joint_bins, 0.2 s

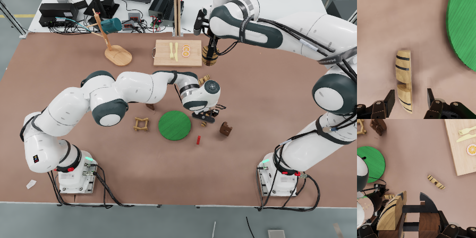R joints 40 0 -3 -106 2 110 -39, 450 -160 368, 2 7 -100, 97 -24 0, 83. L joints -67 52 -4 -79 14 133 120, 295 -164 27, 14 -2 -99, 31 95 3, 55. Camera -281 -27 1123, 44 2 -90, 2 -100 -1

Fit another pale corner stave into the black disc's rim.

128 128 128 128 128 128 128 125 128 128 128 128 128 128 128 155
